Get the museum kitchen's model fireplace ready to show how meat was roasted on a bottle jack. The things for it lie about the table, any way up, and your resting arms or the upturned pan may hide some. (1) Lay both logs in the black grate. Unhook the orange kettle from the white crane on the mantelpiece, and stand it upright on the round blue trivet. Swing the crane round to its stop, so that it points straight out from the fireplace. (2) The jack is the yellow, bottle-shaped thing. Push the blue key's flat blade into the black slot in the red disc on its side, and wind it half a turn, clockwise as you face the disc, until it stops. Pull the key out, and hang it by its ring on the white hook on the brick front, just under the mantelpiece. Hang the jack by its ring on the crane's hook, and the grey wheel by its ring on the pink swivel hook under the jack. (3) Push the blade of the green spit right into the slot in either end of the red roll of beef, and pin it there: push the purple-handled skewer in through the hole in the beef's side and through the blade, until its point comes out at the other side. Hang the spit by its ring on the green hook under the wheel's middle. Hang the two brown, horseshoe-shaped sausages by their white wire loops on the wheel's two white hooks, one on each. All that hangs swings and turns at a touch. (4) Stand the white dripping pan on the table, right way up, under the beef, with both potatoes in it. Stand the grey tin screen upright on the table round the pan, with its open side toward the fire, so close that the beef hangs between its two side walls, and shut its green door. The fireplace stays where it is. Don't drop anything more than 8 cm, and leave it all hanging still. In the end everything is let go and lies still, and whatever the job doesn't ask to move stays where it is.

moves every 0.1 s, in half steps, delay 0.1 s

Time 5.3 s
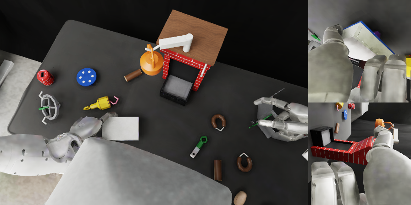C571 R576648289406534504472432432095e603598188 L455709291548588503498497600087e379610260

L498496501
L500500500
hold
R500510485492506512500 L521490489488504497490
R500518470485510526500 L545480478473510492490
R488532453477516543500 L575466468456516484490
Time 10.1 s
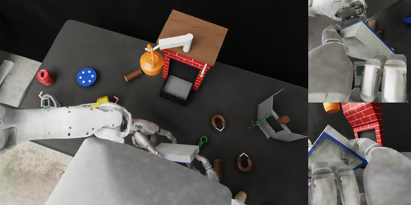C571 R532678265481444580587452487003e595622189 L506686267553519417545576546092e401618273

hold
L496488521
L494478542
L496478545
L495482535
L497490519
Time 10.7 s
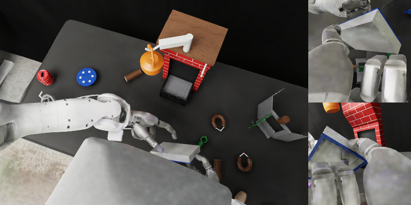C571 R532678265481444580587452487003e595622189 L505682274552519417546576546092e401616275

L498500505
hold
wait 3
R499500503507488491500 L480490519503496501500
R496502506511476480500 L460478539503492503500
R495504509519464468500 L433464568506486504500
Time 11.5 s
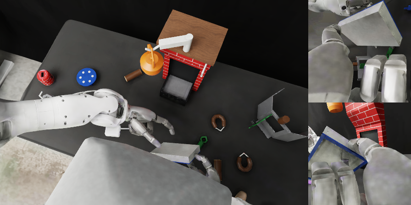C571 R532678266473442577585448491003e595621190 L502680278554520418544576548092e398614274

R493504509526456458500 L416454584509484505500
R493502509529456455500 L407450592509482507500
R492500508530456454500 L407450592509480505500
R490498507534458453500 L407450592511480504500
R490498507536460452500 L407448592511482504500
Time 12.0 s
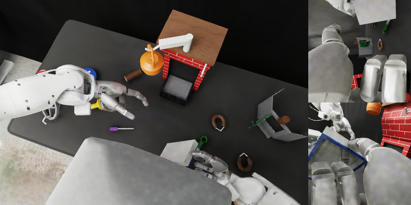C571 R530678268429446546562422504003e597617194 L482669298563528428534574558092e384603270

R491498508539462453500 L407446592509482505500
R490498507541462454500 L408448590509482505500
R489498509544464455500 L420456578508484503500
R487498510545464457500 L433462566507486501500
R485500511545464459500 L451472547505490502500
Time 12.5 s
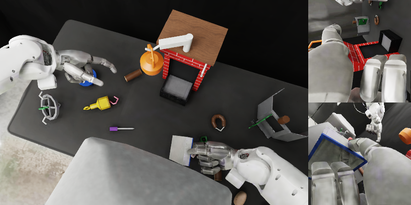C571 R526676270402481494519403483003e598612201 L456655322573536443520570569092e376594264

R483502512548466460500 L469480533503492503500
R483502516550464463500 L486490517
R486506517550464465500 L495498504
R484508518551462467500
R486510519551462467500
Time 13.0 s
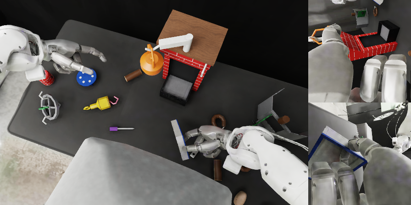C571 R520676273412528463499418442003e597609207 L451652328576539447515568571092e375593263

R487512521553460471500
R488514523552458473500
R492516523550458474500
R495516524552456475500
R498518525551454478500
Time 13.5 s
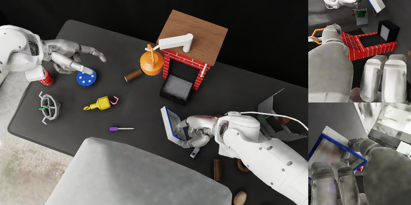C571 R517680277442570457511455411003e595608215 L450652328576538447515568571092e375593263

R500520526550454479500
R508522529549454477500
R511524530547452478500
R513530536545448478500
R514534538545448478500
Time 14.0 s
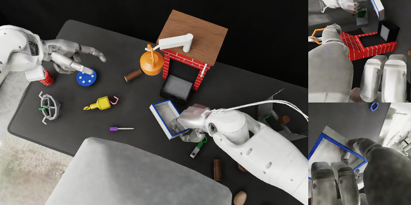C571 R519687282476595478547491412003e591606222 L450652328576538447515568571092e375593263

R517540545543448477500
R518548551540446476500
R516552556532452478500
R513554555524460481500
R507544543516472487500
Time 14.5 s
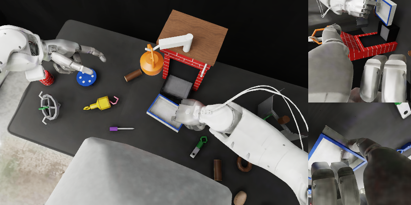C571 R525701294501600508582504443003e583607233 L450652328576538447515568571092e375593263

R502532530508484494500e457492542
R501516517504492498500e471484530
R499498509
hold
hold
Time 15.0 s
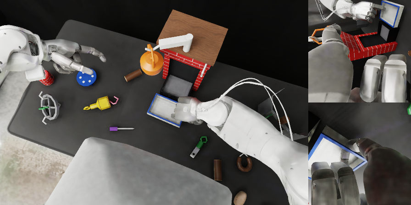C571 R526707299505599514588502452003e575607240 L450652328576538447515568571092e375593263

hold
R497514499
R496528495502500499500
R496528495
R499520498e479492518
R500514500e478486520
R498508505
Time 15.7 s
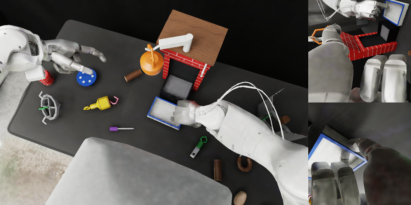C571 R526713298505599514588502452003e572608242 L450652328576538447515568571092e375593263

R498506501
hold
hold
hold
R498500501502500499514
R498500501500500500514
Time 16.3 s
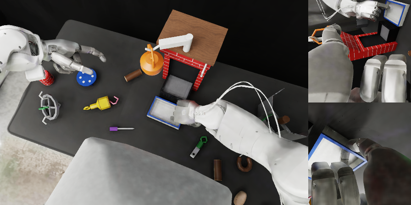C571 R525714299505599515588503452004e571608243 L450652328576538447515568571092e375593263

R500500500500500500507
hold
hold
hold
R498476496
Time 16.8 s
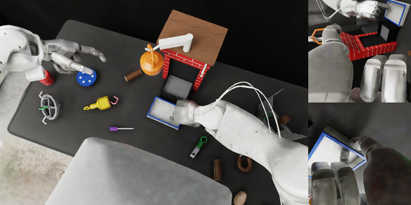C571 R525714299505599515588503452012e571607243 L450652328576538447515568571092e375593263

R497454493
R500454496
R500460496e510458502
R500478500e501472506
R501494502
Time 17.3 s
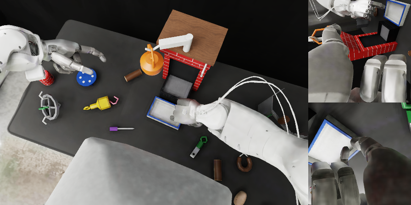C571 R525704297505599515588503452012e575600242 L450652328576538447515568571092e375593263

hold
hold
L522482499513494499500
L542464502526488500500
L565440505541478500471
L585424505552470499471
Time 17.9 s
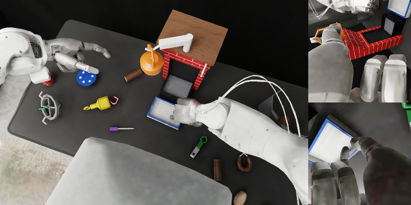C571 R525704297505599515588503453012e575599243 L457646328579545458510557581085e373591261

L589420503556470500460
L590420503556470500461
L581428502548474501479
L570440500541478500500
L552456499530484498500
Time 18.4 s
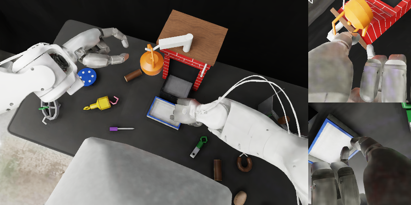C571 R525704297505599515588503453012e575599243 L480626329584555506485512598023e373590260

L535472500519490498500
L518486501509496501500
L506496499
hold
hold
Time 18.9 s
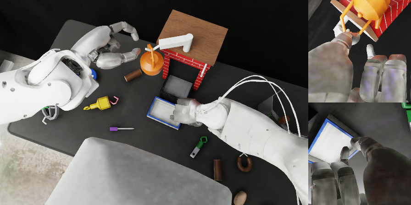C571 R525704297505599515588503453012e575599243 L486621329583553518479500598023e377591265

hold
L520508502
L539520505
L541522504
L537520504
L525514502502500499486
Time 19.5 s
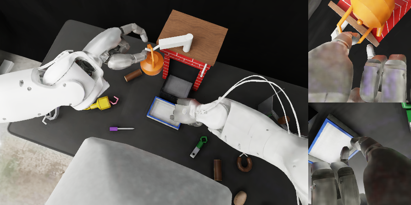C571 R525704297505599515588503453012e575599243 L493625331583553518479500598023e381593269

L514508503502500499486
L505502502500500500486e508488508
L502500499500500500491e502486506
L501496502
hold
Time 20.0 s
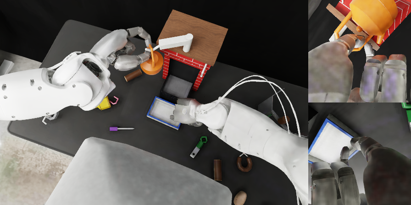C571 R525704297505599515588503453012e575599243 L496627331583553518479499598004e384593272

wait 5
L493486499
L484470498
L471476497
L461488495
L456504499500496500499
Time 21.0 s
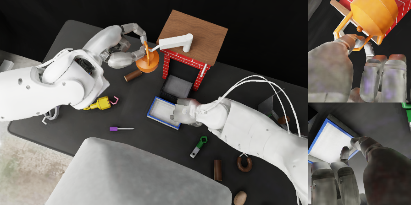C571 R525704297505599515588503453012e575599243 L492622330583552518479499598004e380591269

L455516502500494500499
L441546515498486501499e481492480
L427570527498476501499e486498482
L416580532500472500499
L413588531499472498499
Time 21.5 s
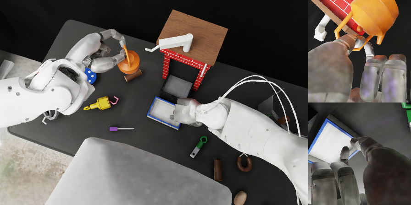C571 R525704297505599515588503453012e575599243 L476633334580552529466500594004e375590263

L411592532497470499499
L411592532498470501499
L411592532498470501499
L413594531497470499499
L417592529497472499499
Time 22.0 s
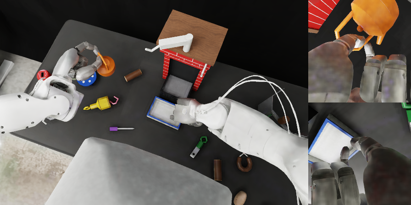C571 R525704297505599515588503453012e575599243 L452657343569552550441501581004e375597261

L415592530498472501499
L413598526496470500499
L414602522496470500499
L430584519497476499499
L441572515496480500499
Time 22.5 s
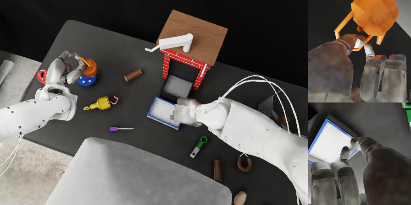C571 R525704297505599515588503453012e575599243 L429680352554552567421502562004e378613257

L460546513498486501499
L473534507500492500499
L488518503
L499506498
hold
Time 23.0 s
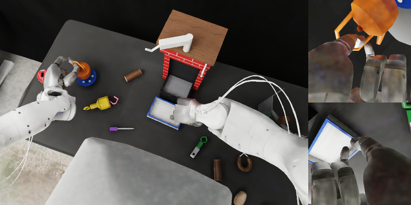C571 R525704297505599515588503453012e575599243 L421689354547552571416503554004e381621256

hold
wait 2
L500514500497500497499
L499528498494500496499
L501528497
L502520499
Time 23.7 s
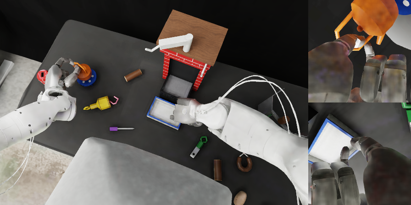C571 R525704297505599515588503453012e575599243 L421693354548553570416505554004e382622255

L502516499e510522487
L501514497e508524483
L500512496
L502504499
hold
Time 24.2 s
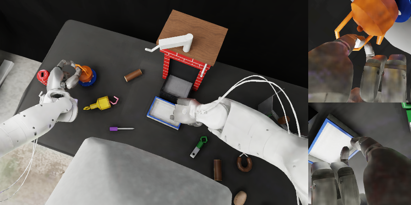C571 R525704297505599515588503453012e575599243 L421696354548553570416505554004e384626253

hold
L500500500500500500521
L500500500500500500521
L500500500500500500513
L499502498
L499500498
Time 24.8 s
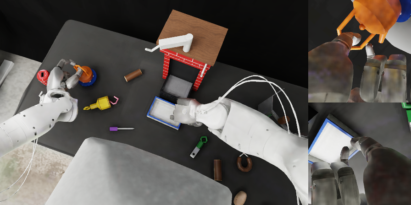C571 R525704297505599515588503453012e575599243 L421696354548553570416505554018e384625253

L500500500
hold
L488488483
L477476466
L471478467
L475482472
L487490484e485494480
